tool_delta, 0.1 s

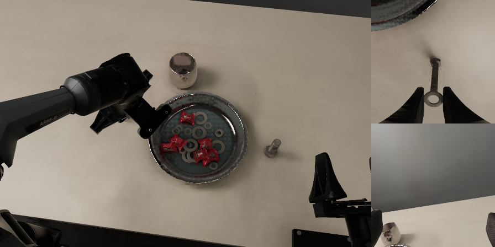R 261 492 160, -7 -4 100, 95 31 8, 100. L -142 645 335, -22 94 26, -64 6 -77, 18. Camera 741, 0 91 42, 100 0 0

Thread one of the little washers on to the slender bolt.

R500500500 L497503514498500503494
